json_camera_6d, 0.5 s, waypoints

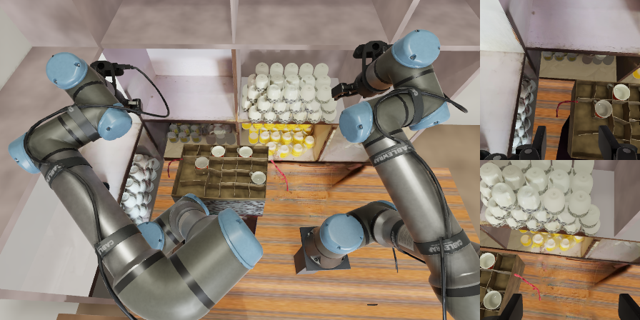R 350 -203 811, -1 4 100, 100 -8 1, 88. L -360 -155 830, 1 8 100, 100 -5 -1, 52. Camera 1020, -2 -51 -86
{"right": {"position": [0.350, -0.203, 0.811], "rotation": [-0.078, -0.996, 0.043, 0.997, -0.078, 0.009], "gripper": 0.088}, "left": {"position": [-0.360, -0.155, 0.830], "rotation": [-0.045, -0.995, 0.084, 0.999, -0.046, -0.006], "gripper": 0.052}}

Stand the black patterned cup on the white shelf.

{"right": {"position": [0.350, -0.203, 0.811], "rotation": [-0.078, -0.996, 0.043, 0.997, -0.078, 0.009], "gripper": 0.088}, "left": {"position": [-0.234, -0.103, 0.910], "rotation": [-0.042, -0.978, 0.205, 0.999, -0.044, -0.003], "gripper": 0.014}}
